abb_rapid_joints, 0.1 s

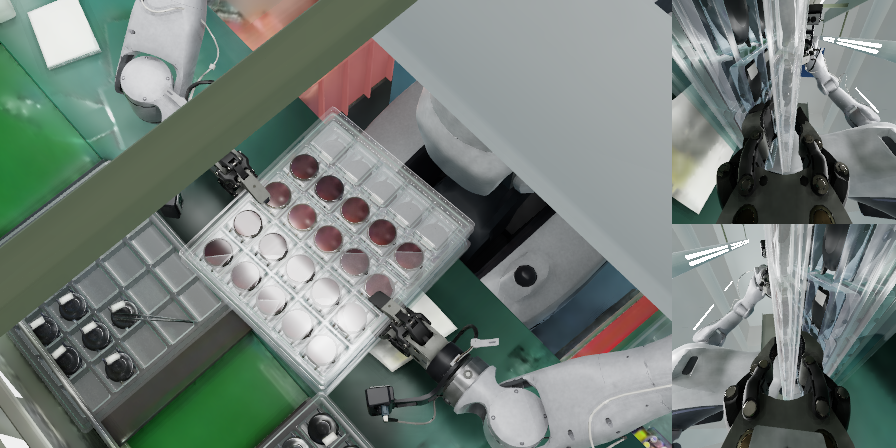R joints -54 -38 25 -75 50 -30 64, 312 -120 100, -5 99 -14, 1 -14 -99, 24. L joints 67 -41 -35 -79 -43 -33 -56, 297 114 98, 5 -99 -14, 1 -14 99, 25. Camera 515 257 1150, -23 -25 -94, -73 68 0
T_ROB_R: MoveAbsJ [-53.7,-37.5,25.0,-74.9,50.1,-30.3,64.4], vmax, fine, tool0;
T_ROB_R: g_MoveTo 23.7;
T_ROB_L: MoveAbsJ [66.6,-40.9,-34.7,-78.5,-43.0,-32.7,-55.9], vmax, fine, tool0;
T_ROB_L: g_MoveTo 24.7;

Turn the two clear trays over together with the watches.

T_ROB_R: MoveAbsJ [-53.9,-38.2,24.7,-73.8,49.8,-31.0,64.6], vmax, fine, tool0;
T_ROB_R: g_MoveTo 0.0;
T_ROB_L: MoveAbsJ [66.4,-41.7,-34.6,-77.2,-42.9,-33.6,-56.4], vmax, fine, tool0;
T_ROB_L: g_MoveTo 0.0;
